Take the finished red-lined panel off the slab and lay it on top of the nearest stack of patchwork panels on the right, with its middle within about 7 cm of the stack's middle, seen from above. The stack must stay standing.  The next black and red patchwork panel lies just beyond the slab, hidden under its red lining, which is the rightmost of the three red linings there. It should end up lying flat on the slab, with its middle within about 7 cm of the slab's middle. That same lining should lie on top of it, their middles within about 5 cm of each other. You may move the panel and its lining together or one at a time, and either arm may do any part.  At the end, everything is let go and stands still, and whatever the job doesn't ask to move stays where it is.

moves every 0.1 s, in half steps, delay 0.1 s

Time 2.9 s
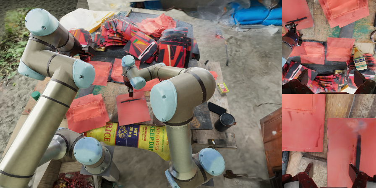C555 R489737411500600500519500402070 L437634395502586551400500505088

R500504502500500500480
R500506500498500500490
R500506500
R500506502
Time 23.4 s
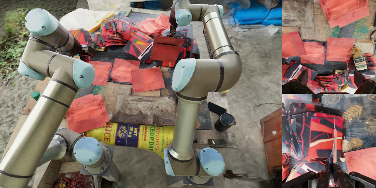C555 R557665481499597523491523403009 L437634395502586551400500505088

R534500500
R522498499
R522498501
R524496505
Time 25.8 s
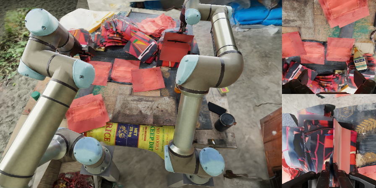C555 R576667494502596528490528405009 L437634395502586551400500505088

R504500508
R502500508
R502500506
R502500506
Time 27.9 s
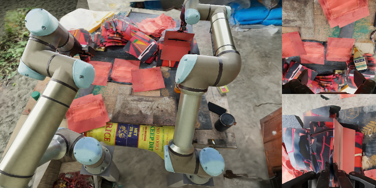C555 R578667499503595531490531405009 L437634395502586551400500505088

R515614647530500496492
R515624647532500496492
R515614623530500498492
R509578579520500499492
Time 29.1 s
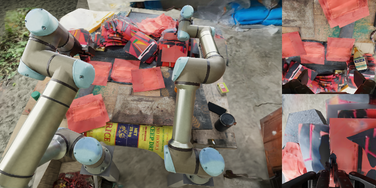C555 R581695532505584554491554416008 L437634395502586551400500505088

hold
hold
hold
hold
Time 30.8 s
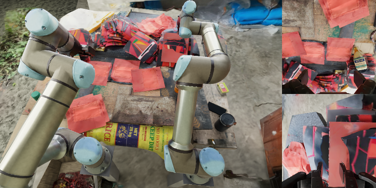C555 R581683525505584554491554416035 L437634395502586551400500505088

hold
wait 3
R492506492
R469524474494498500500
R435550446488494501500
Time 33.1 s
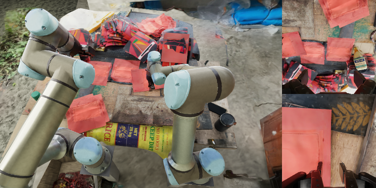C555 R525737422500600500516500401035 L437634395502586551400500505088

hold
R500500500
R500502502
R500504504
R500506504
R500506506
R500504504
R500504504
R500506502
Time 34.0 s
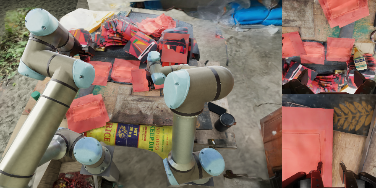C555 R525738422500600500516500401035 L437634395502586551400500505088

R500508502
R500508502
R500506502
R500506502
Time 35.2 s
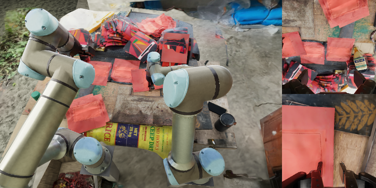C555 R525739423500600500516500401035 L437634395502586551400500505088

R500500500500500500464
R500500500500500500464
R500500500500500500466
R500500498500500500482
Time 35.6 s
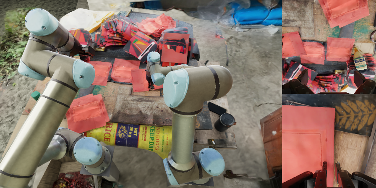C555 R525739423500600500516500401018 L437634395502586551400500505088

R500500498500500500491
R500500500500500500491
R500500500500500500491
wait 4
R500476498500504500491
R500452496500510500491
R494418468500512500491
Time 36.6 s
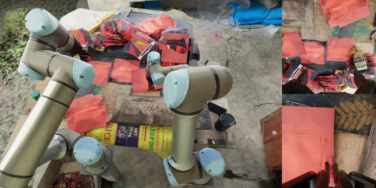C555 R525737422500600500514500401009 L437634395502586551400500505088

R490406439502512500491
R491434447502508500491
R497472478
hold
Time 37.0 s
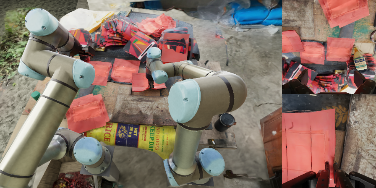C555 R524724415500600501508501400009 L437634395502586551400500505088

hold
hold
R491502475
R469506410498506500491
R448514325498512500491
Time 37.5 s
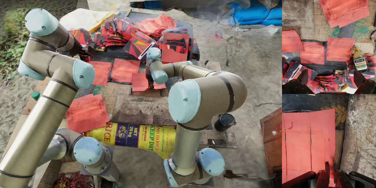C555 R523725412500600500507500400009 L437634395502586551400500505088

R444522260500518500491
R459530239500518500491
R482532267500516500491
R498524340500510500491
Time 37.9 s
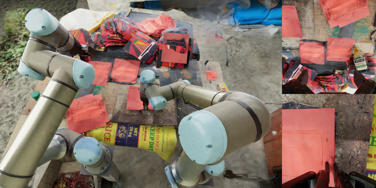C555 R515729371500600500497500400009 L437634395502586551400500505088

R502512426
R501502482
hold
hold
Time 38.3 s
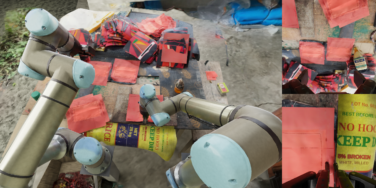C555 R515731356500600500494500400009 L437634395502586551400500505088

hold
R500500500500500502526
R500498500500500502526
R500494500500500500526
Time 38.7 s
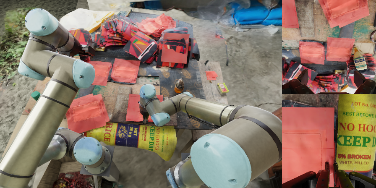C555 R515731356500600500494500400014 L437634395502586551400500505088

R500490500500500500515
R500462500
R500436500
R498400502
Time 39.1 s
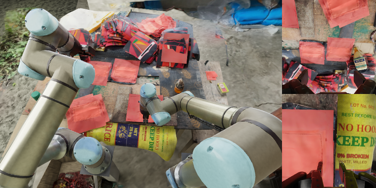C555 R515727356500600500494499400035 L437634395502586551400500505088

R500384500
R500370498
R500370494
R501372488
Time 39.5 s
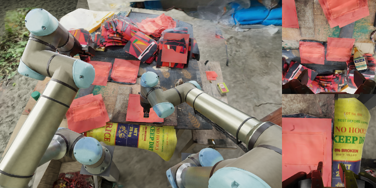C555 R515706356499600500494500400035 L437634395502586551400500505088

R501374484
R501420488
R498466496
hold
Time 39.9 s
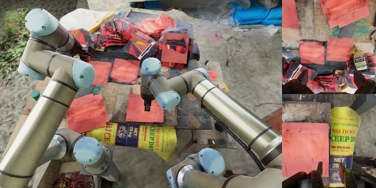C555 R515687354499600500494500400035 L437634395502586551400500505088

hold
hold
hold
hold
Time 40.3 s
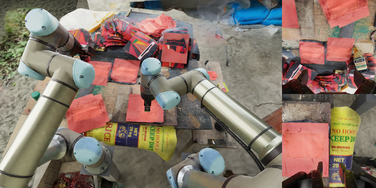C555 R515688354499600500494500400035 L437634395502586551400500505088

hold
hold
hold
hold
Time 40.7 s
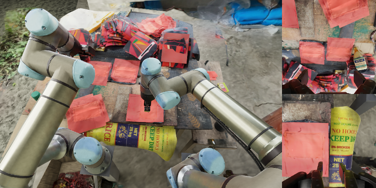C555 R515688354499600500494500400035 L437634395502586551400500505088

hold
hold
hold
hold
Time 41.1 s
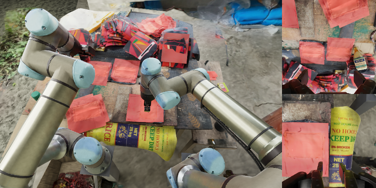C555 R515688354499600500494500400035 L437634395502586551400500505088

done
